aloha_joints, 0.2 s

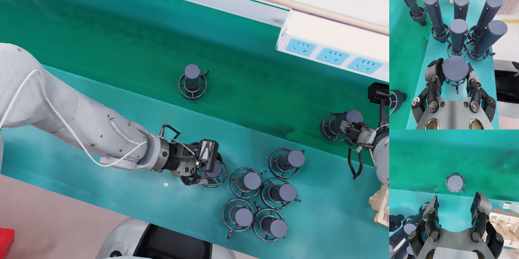R joints -39 -29 39 -95 -22 22 57, 516 -340 184, 50 5 -86, 11 -99 0, 80. L joints 163 79 -111 -103 3 5 37, 310 -28 143, 9 -85 -53, -99 -11 0, 49. Camera 231 -3 942, 20 6 -98, 30 -95 0
[2.847, 1.380, -1.943, -1.796, 0.045, 0.082, 0.649, 0.40, -0.679, -0.508, 0.679, -1.664, -0.379, 0.386, 0.997, 0.66]

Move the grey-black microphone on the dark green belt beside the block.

[2.852, 1.397, -1.956, -1.786, 0.027, 0.079, 0.629, 0.21, -0.684, -0.554, 0.659, -1.598, -0.398, 0.365, 0.962, 0.66]
